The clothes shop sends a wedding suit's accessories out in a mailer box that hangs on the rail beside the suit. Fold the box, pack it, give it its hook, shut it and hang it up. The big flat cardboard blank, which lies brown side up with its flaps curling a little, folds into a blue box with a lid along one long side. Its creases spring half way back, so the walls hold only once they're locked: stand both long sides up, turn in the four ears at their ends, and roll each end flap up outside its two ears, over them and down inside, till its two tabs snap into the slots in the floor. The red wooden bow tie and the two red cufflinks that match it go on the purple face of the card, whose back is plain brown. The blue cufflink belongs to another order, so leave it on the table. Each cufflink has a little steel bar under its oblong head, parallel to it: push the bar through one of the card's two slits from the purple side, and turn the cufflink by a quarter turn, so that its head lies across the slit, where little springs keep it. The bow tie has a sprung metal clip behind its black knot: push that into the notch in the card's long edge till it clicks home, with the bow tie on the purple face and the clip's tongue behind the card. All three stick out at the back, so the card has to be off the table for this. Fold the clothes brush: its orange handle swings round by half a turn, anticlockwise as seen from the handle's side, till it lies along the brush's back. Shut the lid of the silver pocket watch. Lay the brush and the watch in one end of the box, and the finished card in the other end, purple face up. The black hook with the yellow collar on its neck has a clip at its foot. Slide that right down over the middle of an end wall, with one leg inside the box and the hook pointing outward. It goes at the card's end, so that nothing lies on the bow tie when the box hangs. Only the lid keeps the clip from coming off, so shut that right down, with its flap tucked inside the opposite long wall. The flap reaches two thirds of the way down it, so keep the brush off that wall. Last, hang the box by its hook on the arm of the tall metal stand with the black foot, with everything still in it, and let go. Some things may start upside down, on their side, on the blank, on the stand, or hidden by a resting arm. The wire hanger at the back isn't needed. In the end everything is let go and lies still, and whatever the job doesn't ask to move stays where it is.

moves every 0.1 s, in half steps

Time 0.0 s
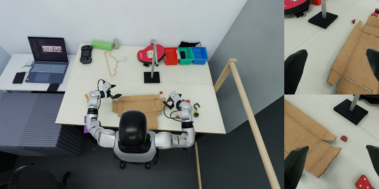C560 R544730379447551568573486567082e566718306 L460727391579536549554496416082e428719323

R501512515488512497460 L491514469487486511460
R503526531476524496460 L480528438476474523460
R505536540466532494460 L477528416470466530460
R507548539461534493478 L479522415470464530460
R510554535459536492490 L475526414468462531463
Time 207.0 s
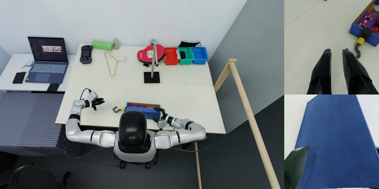C560 R519738353415524547505415552081e574693307 L436732374572551547556498417014e413696308

R503508495
R503508497
R503508497
R503508497
R503506497
R503506497
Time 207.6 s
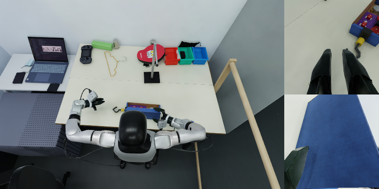C560 R519739353415524547505415553081e574693307 L436732374572551547556498417014e413696308

R504486509499500498460
R505468522499500498460
R504470519498500500474
R503482515500502502492
R503486515503504503500
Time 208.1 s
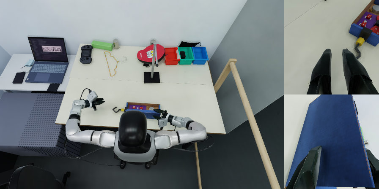C560 R520737353414528544501417556044e574691307 L436732374572551547556498417014e413696308

R503486515506504501500
R501486515506502501500
R503486515506502501500
R501488513505502503500
R498490508505502503500
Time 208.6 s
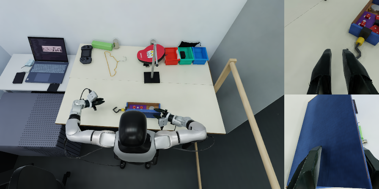C560 R520736354415528545501416555044e574690307 L436732374572551547556498417014e413696308

R497490505
R496494501
R496496499
R496496499
R496498499
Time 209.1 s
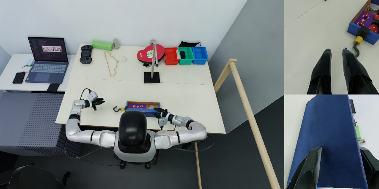C560 R520736355415527546502416554043e574691307 L436732374572551547556498417014e413696308

hold
hold
hold
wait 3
R500506502
R501514502499500498500
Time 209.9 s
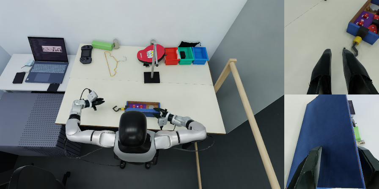C560 R519735355415526545503415553043e574691307 L436732374572551547556498417014e413696308

R504516509484500496500
R506516516470500495500
R508518518458502496500
R511520515453504497500
R511522513451504499500
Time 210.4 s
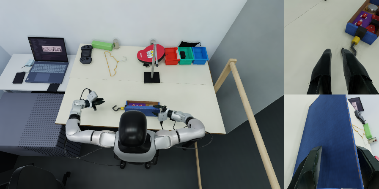C560 R519736359414534538502428569043e573691311 L436732374572551547556498417014e413696308

R511522513451504499500
R511524513449504498500
R512526511450504496500
R512528511450504496500
R510528509451502497500
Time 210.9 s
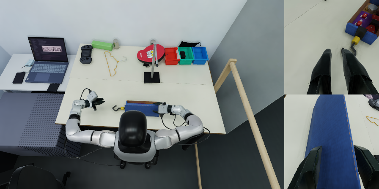C560 R519737363414543527504453588043e571692316 L436732374572551547556498417014e413696308

R510530509449502498500
R511530507449502498500
R513530507450504496500
R513530505450502496500
R513530505450502496500
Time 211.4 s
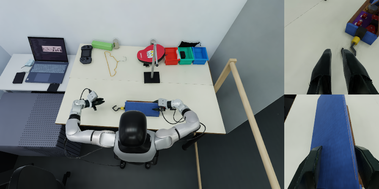C560 R519740367413548512504482598042e568695322 L436732374572551547556498417014e413696308

R512532503450502496500
R512532503450502496500
R512532501449500498500
R512532501451500497500
R515530499454502495500
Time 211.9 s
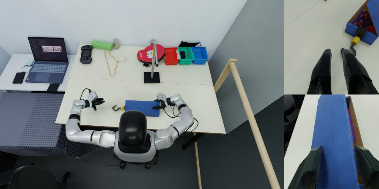C560 R519743369413548497504514599042e562699329 L436732374572551547556498417014e413696308

R512524495462500495500
R514524495464500498500
R514524495464500498500
R515522497468502497500
R514518495479502495500
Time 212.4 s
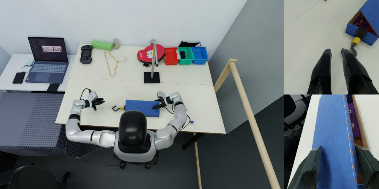C560 R519746370412546486503535594043e556703334 L436732374572551547556498417014e413696308

R512512495487502495500
R512510495493502494500
R512510495495500495500
R512510495495500495500
R512510495495500495500
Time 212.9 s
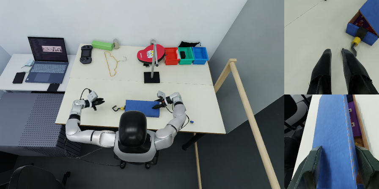C560 R519747370412545485503538593043e555704335 L436732374572551547556498417014e413696308

R512508495497500495500
R510508494
R508508502507502497505
R504510507516504500505
R502508511520504503500
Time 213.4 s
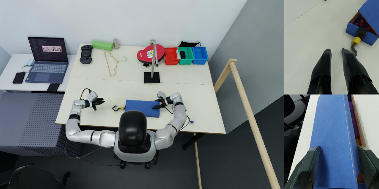C560 R519747370412546487503533594048e555704334 L436732374572551547556498417014e413696308

R500510510526502502500
R500514510533502500500
R500514508525502498500
R499510504511502498500
hold
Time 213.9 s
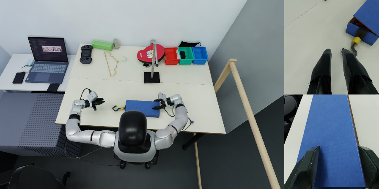C560 R519749372412546495504518598050e557705332 L436732374572551547556498417014e413696308

R498504500
R498504500
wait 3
R500506502515500497500
R501510502531502497500
R500508502527500498500
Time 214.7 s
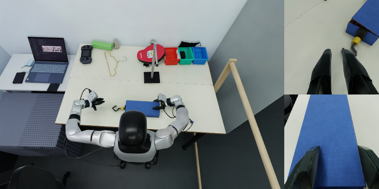C560 R520749372412547501505508600050e559705331 L436732374572551547556498417014e413696308

R500504500513500499500
R500506500
R500506498
R500506498
R500506498
R500506498
R500506498
R501508502511502498512
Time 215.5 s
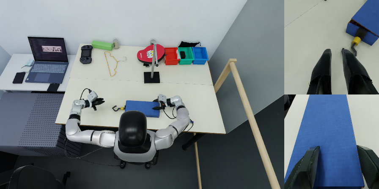C560 R520749373412547503505503600052e560705330 L436732374572551547556498417014e413696308

R503510507521500499512
R501506506531498499507
R501504506535498498500
R501506502523502497500
R501510502509504496500
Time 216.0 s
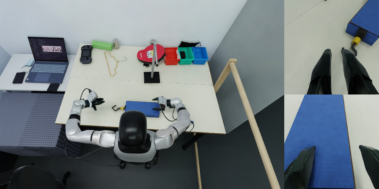C560 R519749374411545511503481598062e561706328 L436732374572551547556498417014e413696308

R504512501
R504512499
R504512499
R504514499
R504514499
R504512499
R504484499495504497479
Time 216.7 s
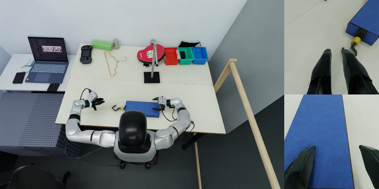C560 R519749374412546512504481598057e561704328 L436732374572551547556498417014e413696308

R502456499497504497479
R477426494494502490488
R440408494494500484500
R402426487485500470500
R379448480480502462500
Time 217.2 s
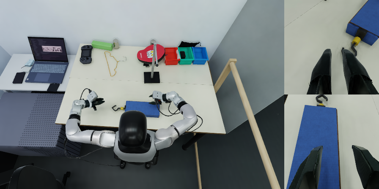C560 R510732375420558513504484599041e563689329 L436732374572551547556498417014e413696308

R369486479478504454500
R371510480477508451500
R379540483479508450500
R388556488481508452500
R405574500485512457500e357534546
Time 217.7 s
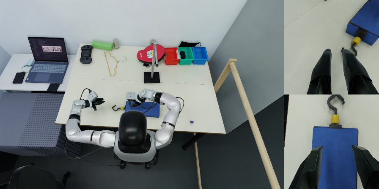C560 R480739368447585501499499600041e541683344 L436732374572551547556498417014e413696308

R416586507488514462500e355550523
R453550516497512479500
R487514522502510490500
R508496518502506499500
R501494506
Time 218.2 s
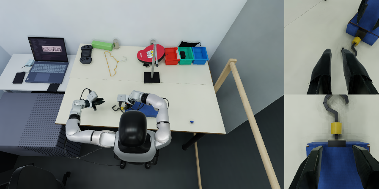C560 R472748369458591500505502600041e524689346 L436732374572551547556498417014e413696308

R497494503
R497494503
R497494503
R496494501
R496494501
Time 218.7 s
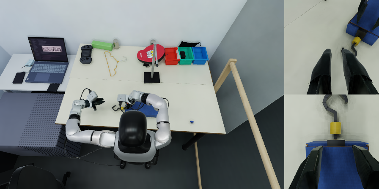C560 R472748370458591501505502600041e524689346 L436732374572551547556498417014e413696308

R496496501
hold
hold
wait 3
R482516498
R467528498
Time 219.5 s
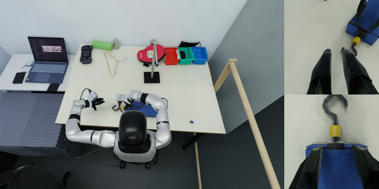C560 R469749369457590500504501600041e522690346 L436732374572551547556498417014e413696308

R467532500
R484532508
R488532505
R491530504
R495524503
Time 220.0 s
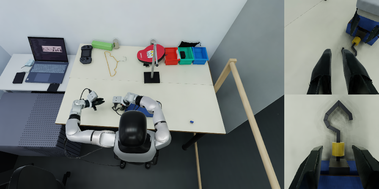C560 R463754369456590501504501600041e515694344 L436732374572551547556498417014e413696308

R501522504
R502522500
R500524500
R502524500
R502524500
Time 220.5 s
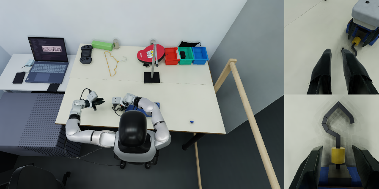C560 R461757370456590501504501600041e512697343 L436732374572551547556498417014e413696308

R504518499
R506512499
R508510500
R507510497
R506510499
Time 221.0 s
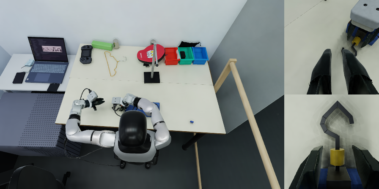C560 R461758370456590501505501600041e512698342 L436732374572551547556498417014e413696308

R507510497
R505508497
R504504499
hold
hold
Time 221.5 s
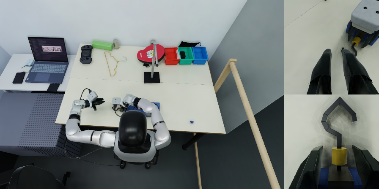C560 R462759369457590501504501600041e512698342 L436732374572551547556498417014e413696308

hold
hold
R500500500500500500467
R500500500500500500467
R500500500500500500481
R500500500500500500489
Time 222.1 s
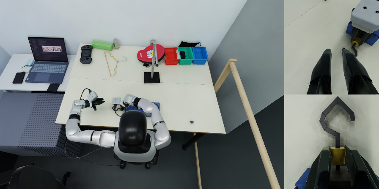C560 R462759370457590501504501600019e513698343 L436732374572551547556498417014e413696308

R500500500500500500489
R500500500500500500489
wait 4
R506462499500500516490
R513424499501500531490
R506394483500494545490
R494384474499490549490
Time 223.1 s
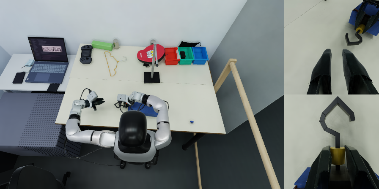C560 R468749371445583502507502600019e527694345 L436732374572551547556498417014e413696308

R504380482502492552490
R508380483502492554490
R522382487502494554490
R524384485502494552490
R534386486504494552490
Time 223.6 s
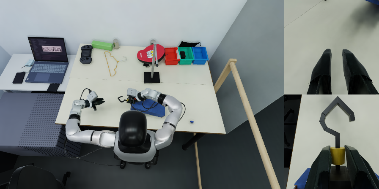C560 R477728371420560503507503600019e548690341 L436732374572551547556498417014e413696308

R545388490504496552490e574512456
R551390492506496555490e567516452
R559396495506496553490
R565398505510504552490
R574408516511514550490
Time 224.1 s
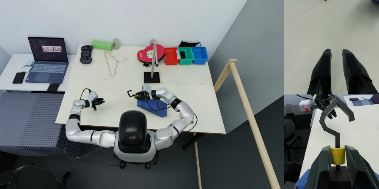C560 R491710371404529506508505600019e563692330 L436732374572551547556498417014e413696308

R581414521513524550490
R585424522511530548490
R590426519516532547490
R590428511516530547490
R593424508520530546490
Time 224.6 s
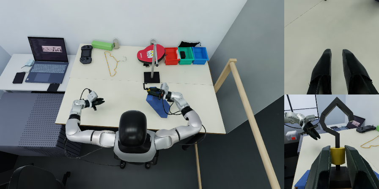C560 R511699375405497530530505595019e571694317 L436732374572551547556498417014e413696308

R593422508520532544490
R592420503527532543490e515508452
R591418497531534544490e513512454
R566422501531540534490
R539428507529546525490
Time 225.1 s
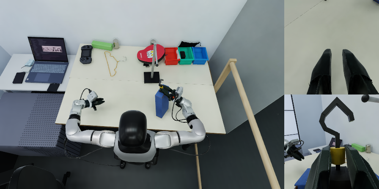C560 R529690376421469554554507584019e574695307 L436732374572551547556498417014e413696308

R511434515527550515490
R497448520520552509490
R485458521516552504490
R478468524512552501490
R474468523512552501490
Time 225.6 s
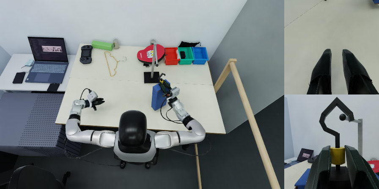C560 R529685383450462578583504555019e573696308 L436732374572551547556498417014e413696308

R472472524511554498490e484540539
R472476524509554498490e476544550
R474474525509554496490
R478464524513556497490
R476476523507556496490
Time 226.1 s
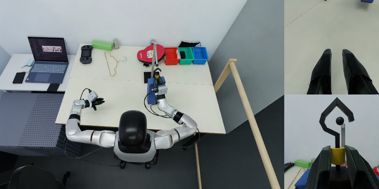C560 R522682390485461591598502518019e567705320 L436732374572551547556498417014e413696308

R487484513507536497490
R500486502505518495490
R509486496506508499490
R501482494508502502490
R500478492510500502490
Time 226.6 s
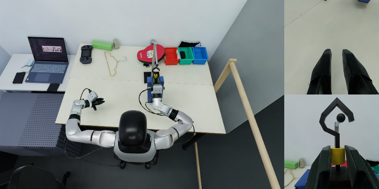C560 R521683392495462592600499505019e563706325 L436732374572551547556498417014e413696308

R500476492510498502490
R499480494507498504490
R501484496
R500490498
R500494498
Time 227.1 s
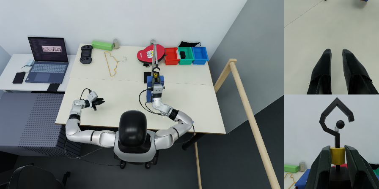C560 R521681391495459591600500505019e563706326 L436732374572551547556498417014e413696308

hold
hold
hold
hold
hold
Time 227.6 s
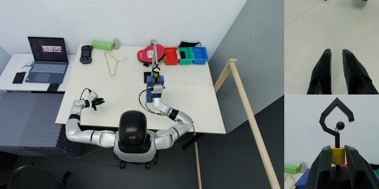C560 R521680391495458591600500506019e563706326 L436732374572551547556498417014e413696308

hold
hold
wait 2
R507502522
R515502543
R515502557
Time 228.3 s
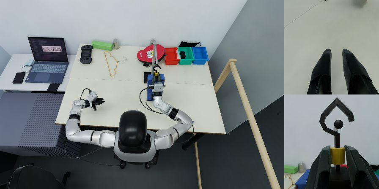C560 R522681395495458591600500505019e562706327 L436732374572551547556498417014e413696308

R509500558
R504500554
R504500552
R501500549
R502498544
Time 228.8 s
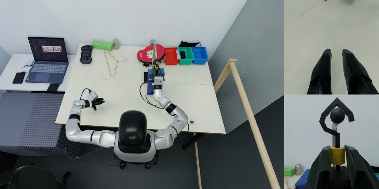C560 R523681407495459591600500505019e557707331 L436732374572551547556498417014e413696308

R501498531
R501500523
R498502518
R496502518
R497498512
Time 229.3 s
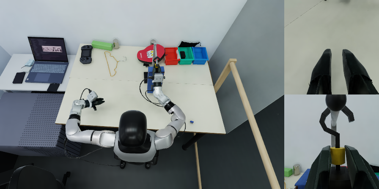C560 R523683412496460591600500505019e554708333 L436732374572551547556498417014e413696308

R496500507
R495504505
R493508504
R493508503
R496506501
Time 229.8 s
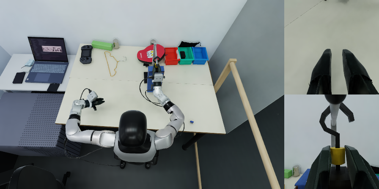C560 R523684413496458591600501505019e553709334 L436732374572551547556498417014e413696308

R496506501
R496506501
R496506501
R494506501
R496504501
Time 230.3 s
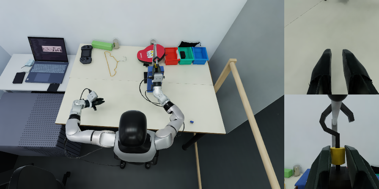C560 R523684413495458591600500505019e553709334 L436732374572551547556498417014e413696308

hold
hold
hold
R500500500500500500524
R500500500500500500524
R500502500498500500517
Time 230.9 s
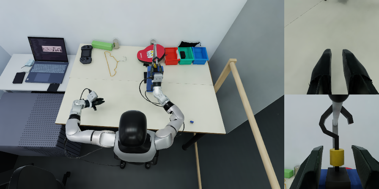C560 R522684413495458591600501506041e553709334 L436732374572551547556498417014e413696308

hold
hold
hold
hold
R502502476
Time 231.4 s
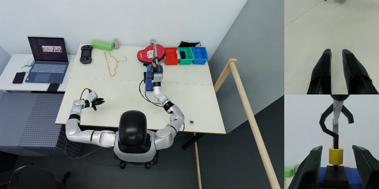C560 R522684412495459591600500506042e554709333 L436732374572551547556498417014e413696308

R501502451
R504506433
R503510429500496500500
R519514428500490500500
R533516432500486500500
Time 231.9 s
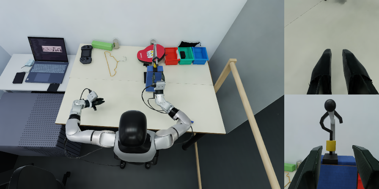C560 R526687399493460591600499507042e562708325 L436732374572551547556498417014e413696308

R530508454501488502500
R530504460503484505500
R537508464503484505500
R546510462501486504500
R524502475503490505500
